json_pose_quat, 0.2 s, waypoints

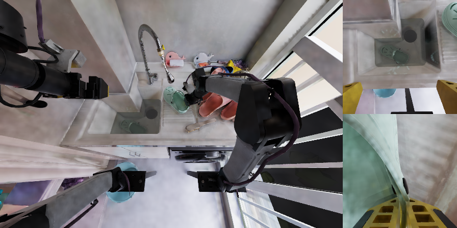R 422 -104 44, 22 27 -94, 43 -89 -15, 5. L 271 274 314, 47 1 -88, 0 -100 -1, 94. Camera 53 -1 556, 49 0 -87, 0 -100 0
{"right": {"position": [0.422, -0.104, 0.044], "rotation": [0.109, -0.961, -0.210, -0.140], "gripper": 0.005}, "left": {"position": [0.271, 0.274, 0.314], "rotation": [0.005, -0.970, 0.002, -0.244], "gripper": 0.094}}

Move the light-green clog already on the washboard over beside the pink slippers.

{"right": {"position": [0.400, -0.117, 0.043], "rotation": [0.092, -0.976, -0.135, -0.142], "gripper": 0.000}}
